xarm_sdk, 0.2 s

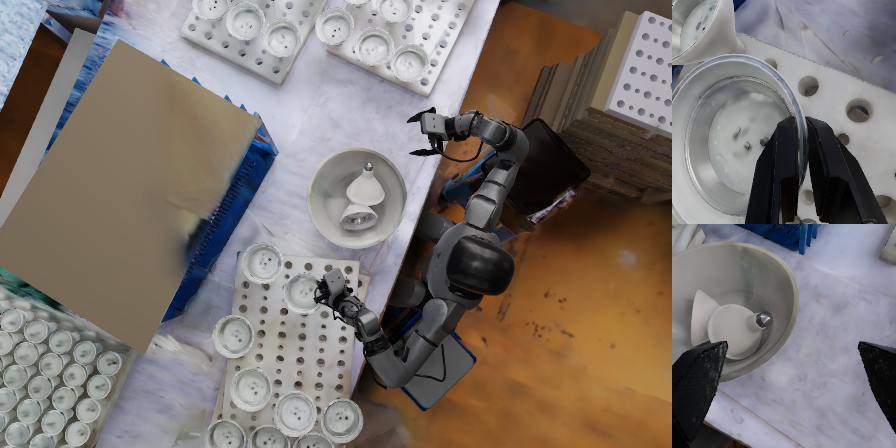R 225 -275 275, 74 32 -60, 39 -92 -2, 82. L 325 172 162, 66 -24 -71, -64 -68 -36, 6. Camera 297 104 1504, 3 -8 -100, -94 -34 0
right.set_servo_cartesian([225.3, -275.2, 274.7, -178.4, -53.4, 21.7])
right.set_gripper_position(850)
left.set_servo_cartesian([325.0, 172.3, 161.6, -153.1, -37.1, -60.3])
left.set_gripper_position(66)

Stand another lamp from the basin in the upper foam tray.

right.set_servo_cartesian([225.4, -275.3, 274.8, -178.5, -53.4, 21.7])
left.set_servo_cartesian([323.9, 170.3, 149.5, -154.5, -36.7, -60.0])
left.set_gripper_position(0)
